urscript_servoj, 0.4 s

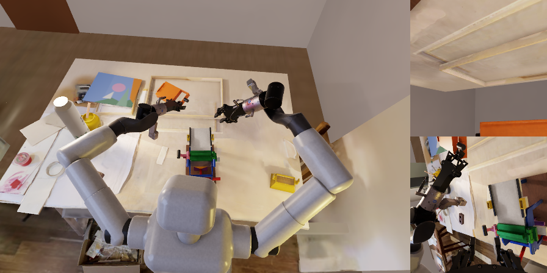R joints 144 37 -132 -78 -134 50 -54, 463 -80 351, 15 68 -71, -16 -70 -70, 29. L joints -116 42 122 -83 65 -19 -3, 649 120 212, 72 -47 -50, 53 85 -4, 7. Camera -195 -36 1152, 57 1 -82, 6 -100 3
servoj([2.5088, 0.6438, -2.2997, -1.3599, -2.3367, 0.8712, -0.9443]) # right
rq_move(152) # right
servoj([-2.0271, 0.7279, 2.1298, -1.4536, 1.1316, -0.3371, -0.0497]) # left
rq_move(231) # left

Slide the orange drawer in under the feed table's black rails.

rq_move(149) # right
servoj([-1.9944, 0.6143, 2.1402, -1.2650, 1.3426, -0.3099, 0.3715]) # left
rq_move(255) # left
